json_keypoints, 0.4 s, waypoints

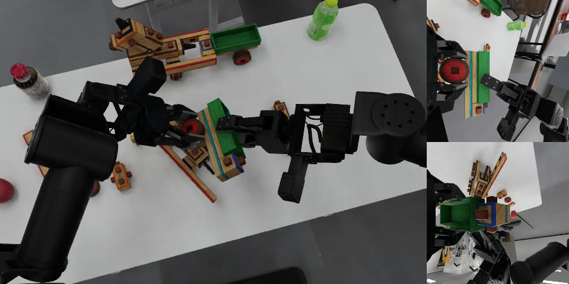R 465 -41 284, 37 81 -46, 29 37 88, 52. L 487 23 286, -18 -79 -58, -95 -1 31, 51. Camera 239 46 1045, 27 -7 -96, -25 -97 0
{"right": {"points": [420.7, -138.2, 338.9, 454.4, -54.4, 252.1, 475.0, -27.7, 315.7]}, "left": {"points": [508.4, 118.2, 356.0, 453.1, 22.6, 297.1, 521.1, 23.5, 275.1]}}

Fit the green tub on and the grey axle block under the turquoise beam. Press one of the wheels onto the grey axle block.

{"right": {"points": [418.5, -139.6, 335.2, 459.0, -47.8, 267.7, 467.6, -36.6, 295.0]}, "left": {"points": [508.0, 116.8, 354.4, 471.6, 21.6, 289.3, 500.5, 21.9, 279.8]}}
